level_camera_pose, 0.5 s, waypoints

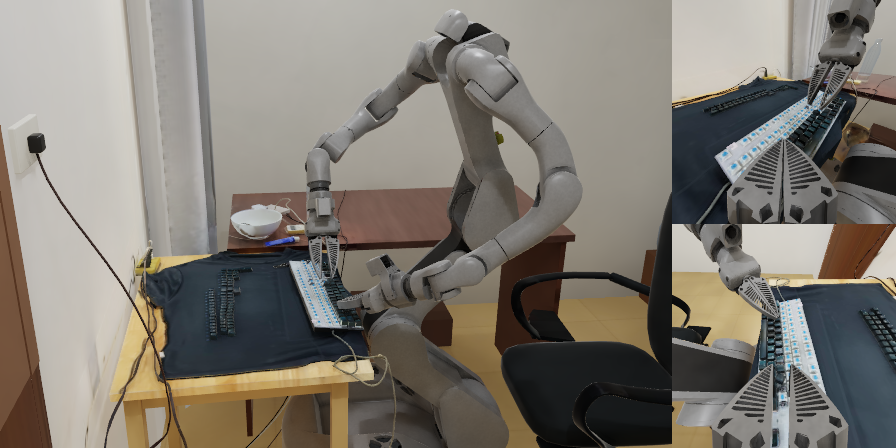R -28 809 1807, 8 82 -57, -99 0 -13, 26. L 15 831 1659, -69 47 55, 63 0 78, 0. Camera 874, 0 34 94, 100 0 0
R493702702508582443401500487026 L504708665431547555563500578000

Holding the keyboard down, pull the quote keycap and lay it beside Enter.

R493704703488582444402500521026 L504708665431547555562500578000
